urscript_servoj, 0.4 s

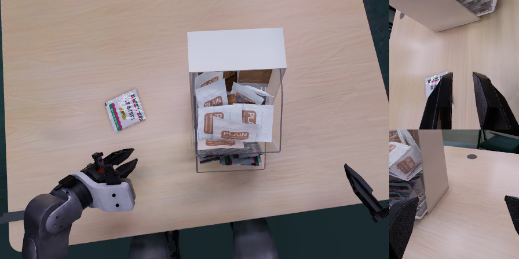R joints 23 -19 -67 -36 31 42 73, 166 -278 190, 89 38 -27, 38 -92 -6, 82. L joints 7 32 5 -27 23 -11 -60, 227 97 78, 49 -66 -57, -79 -6 -61, 18. Camera 140 -11 715, 19 -2 -98, -14 -99 -1
servoj([0.3982, -0.3403, -1.1770, -0.6243, 0.5446, 0.7382, 1.2725]) # right
rq_move(0) # right
servoj([0.1148, 0.5531, 0.0803, -0.4644, 0.4049, -0.1889, -1.0465]) # left
rq_move(198) # left

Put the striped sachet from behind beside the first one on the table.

servoj([0.1132, 0.5027, -0.0624, -0.7053, 0.4393, 0.0422, -1.1915]) # left
rq_move(200) # left
